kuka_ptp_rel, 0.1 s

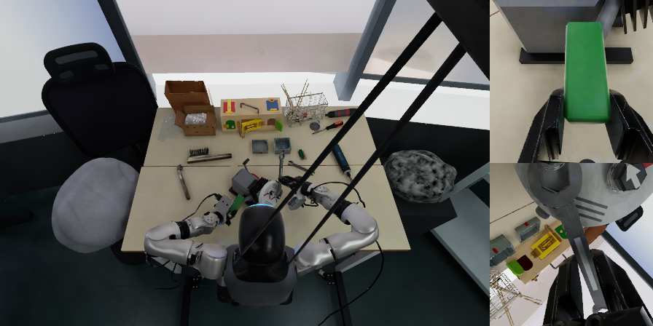R joints -100 -89 106 -20 -59 -7 -13, 324 -90 181, 57 71 -42, -55 71 44, 14. L joints 128 121 101 -41 -78 7 18, 237 103 78, 61 -49 -63, -62 -79 0, 30. Camera -153 33 1061, 53 2 -85, 3 -100 -1

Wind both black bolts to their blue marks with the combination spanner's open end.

R: PTP_REL {A1 0.39, A2 -0.32, A3 0.19, A4 -0.74, A5 -0.02, A6 0.65, A7 0.30}
R: GRIP(0.0)
L: GRIP(0.0)
